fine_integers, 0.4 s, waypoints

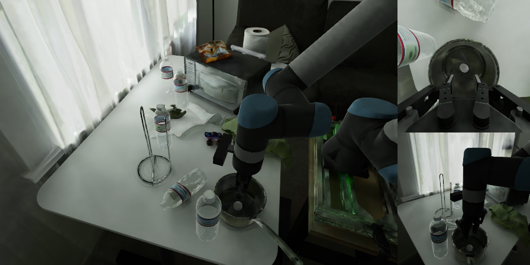R 308 284 108, -1 -1 -100, 0 -100 1, 37. Camera 288 693 682, 26 -69 -67, -94 -35 0
30774,28363,10797,31352,17,-112,3740

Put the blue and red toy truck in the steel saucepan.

30961,28433,11997,31390,-87,30,4307
